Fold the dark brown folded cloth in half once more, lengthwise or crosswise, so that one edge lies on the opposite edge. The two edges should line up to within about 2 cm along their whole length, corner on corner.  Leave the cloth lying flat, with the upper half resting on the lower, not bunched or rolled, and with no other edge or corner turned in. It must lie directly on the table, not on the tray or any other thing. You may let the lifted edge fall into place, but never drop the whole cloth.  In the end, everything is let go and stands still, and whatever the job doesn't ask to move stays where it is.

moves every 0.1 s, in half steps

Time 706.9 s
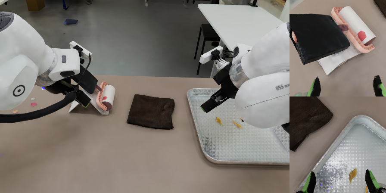C538 R556612387480586548576482563087e604499268 L448613389517586548584512447086e402500267

R474498515492488492460
R450494531486476488460
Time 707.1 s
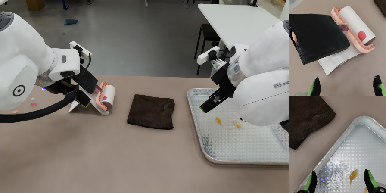C538 R553612388481588544571482568080e603499270 L448613389517586548584512447086e402500267

R453492535487482490460
R460494533487482490460
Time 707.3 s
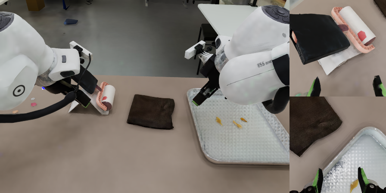C538 R548611392481590539566483573060e601499276 L448613389517586548584512447086e402500267

R454500528486476488469
R455494529487482490479
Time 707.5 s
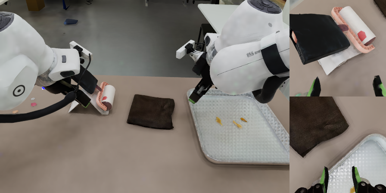C538 R543611395482593532559484579041e599500280 L448613389517586548584512447086e402500267

R457498536487482490488
R455502531486476486500
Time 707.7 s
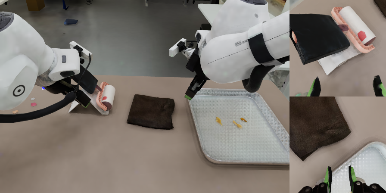C538 R539611397484595527552485584034e596501285 L448613389517586548584512447086e402500267

R456498527489482489500
R456500534487484490500
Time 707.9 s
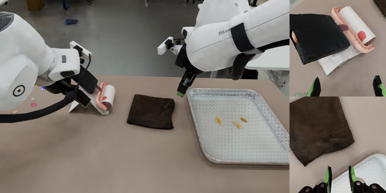C538 R534611401486597522546487588034e593503291 L448613389517586548584512447086e402500267

R457504532486478488500
R455500529488482488500
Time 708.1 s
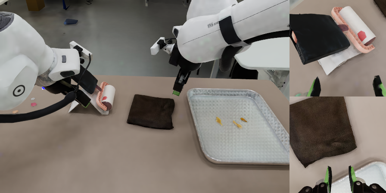C538 R529611403488598516538490592034e591505296 L448613389517586548584512447086e402500267

R458506533489482489500
R466506525489480489500
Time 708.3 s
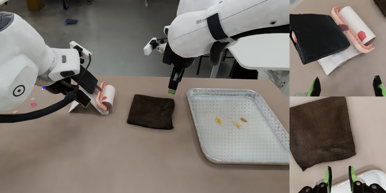C538 R526612406491599512531491595034e587508301 L448613389517586548584512447086e402500267

R456504527487482490500
R474502522492492494500
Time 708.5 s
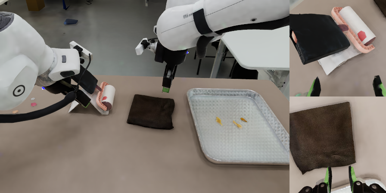C538 R522613408494600507526495596034e584511306 L448613389517586548584512447086e402500267

R486502514495492496500
R485500511496490494500
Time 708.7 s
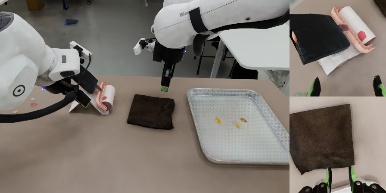C538 R521613409495600506523496597034e583512308 L448613389517586548584512447086e402500267

R479504515494490493500
R480504516495494496500
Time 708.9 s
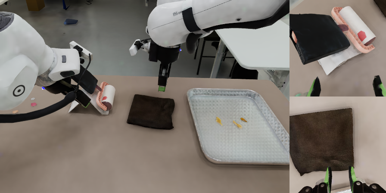C538 R518614411497600503520497598034e581514311 L448613389517586548584512447086e402500267

R488500512497494497500
R488500508497494497500
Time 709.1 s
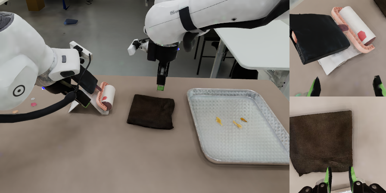C538 R517614411498600502518498598034e580516313 L448613389517586548584512447086e402500267

R487502510495494496500
R487504510495494496500
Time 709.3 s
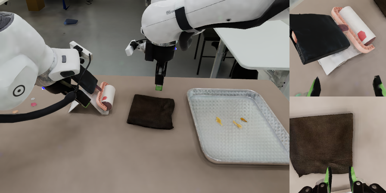C538 R516615412499600500516500599034e579518315 L448613389517586548584512447086e402500267

R492500510
R494498504
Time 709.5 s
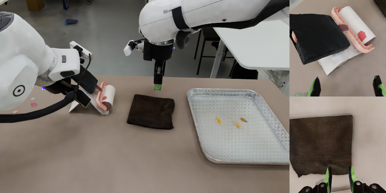C538 R515615413500600500515500599034e578519316 L448613389517586548584512447086e402500267

hold
hold
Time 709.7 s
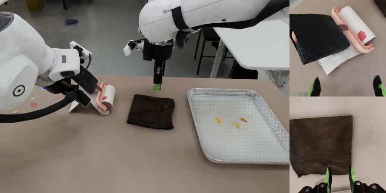C538 R515615413500600500515500599034e578519316 L448613389517586548584512447086e402500267

hold
R496524514
R492546525
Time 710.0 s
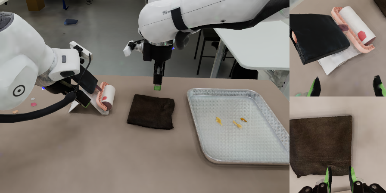C538 R515617414500600500515500599034e577520317 L448613389517586548584512447086e402500267

R489558532
R493536523
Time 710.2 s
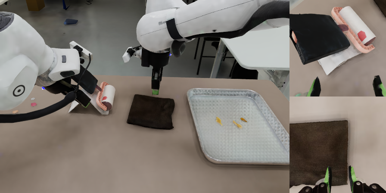C538 R514623417500600499515501599034e576524320 L448613389517586548584512447086e402500267

R497520512
R499520508
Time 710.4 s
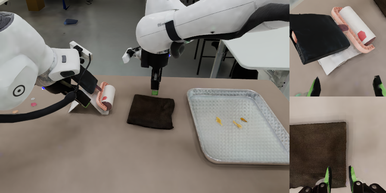C538 R513625418500600499515501599034e575525321 L448613389517586548584512447086e402500267

R499528508
R499522508
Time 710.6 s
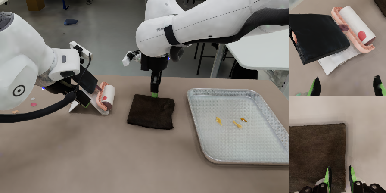C538 R513628418500600499515501599034e575526322 L448613389517586548584512447086e402500267

R500512506
R500512506
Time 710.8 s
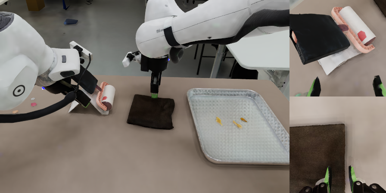C538 R513629418500600500515500599034e575527323 L448613389517586548584512447086e402500267

R498516506
R498516504
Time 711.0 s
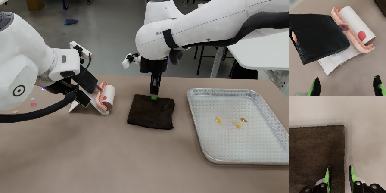C538 R513630419500600499515501599034e574527323 L448613389517586548584512447086e402500267

R499512502
R499506502
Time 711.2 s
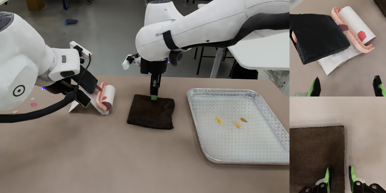C538 R513631419500600499515501599034e574528324 L448613389517586548584512447086e402500267

R499504502
hold
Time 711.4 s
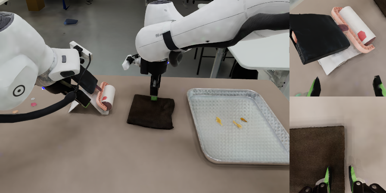C538 R513631419500600499515501599034e574528324 L448613389517586548584512447086e402500267

hold
R499502502500502500466
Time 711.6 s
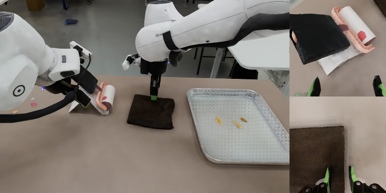C538 R513632419500600500515500599033e574528324 L448613389517586548584512447087e402500267

R500502500500502500466
R500500500500500500469
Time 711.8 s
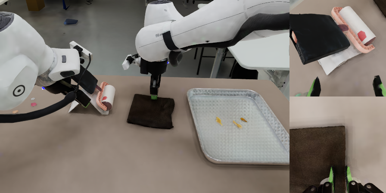C538 R513631419500600500516500599017e574528324 L448613389517586548584512447087e402500267

R500502500500500500478
R500502500500500500488
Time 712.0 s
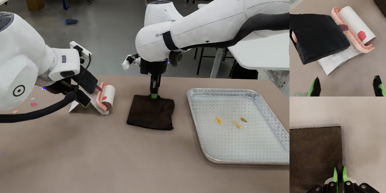C538 R513632419500600500515500599009e574528324 L448613389517586548584512447087e402500267

R500500500500500500492
R500500500500500500492
R500500500500500500492
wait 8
R499474493510500498492
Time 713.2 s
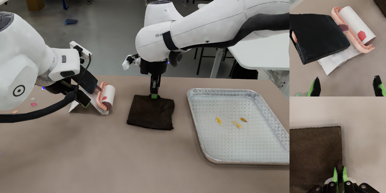C538 R513631419500600501515499599009e574527323 L448613389517586548584512447087e402500267

R497446486520498498492
R497424460533500494492
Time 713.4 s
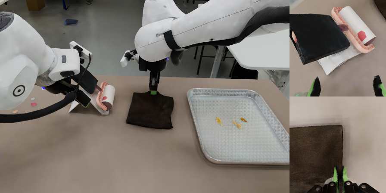C538 R512624418501600509515491598009e575522318 L448613389517586548584512447087e402500267

R500426444537500494492
R496450436537500494492
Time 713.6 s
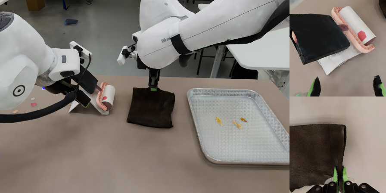C538 R512618413503598520514480597009e577516310 L448613389517586548584512447087e402500267

R495468435532500496492
R499480445526502495492
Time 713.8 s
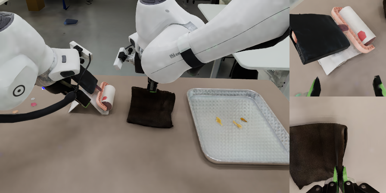C538 R510614405505594533514467593009e580510301 L448613389517586548584512447087e402500267

R498488443526502495492
R496496438528500494492
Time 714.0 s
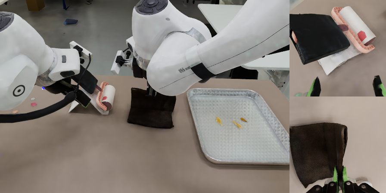C538 R510613400507591541514459590009e581507296 L448613389517586548584512447087e402500267

R493504434528500496492
R495514439525500497492
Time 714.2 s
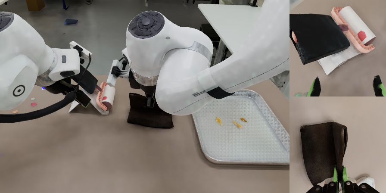C538 R509613394507588547513452587009e582506293 L448613389517586548584512447087e402500267

R497522445525500497492
R495528450520500498492
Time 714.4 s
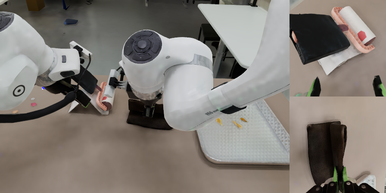C538 R508616387509582556512443582009e583505290 L448613389517586548584512447087e402500267

R496528462518500499492
R498524478514500497492
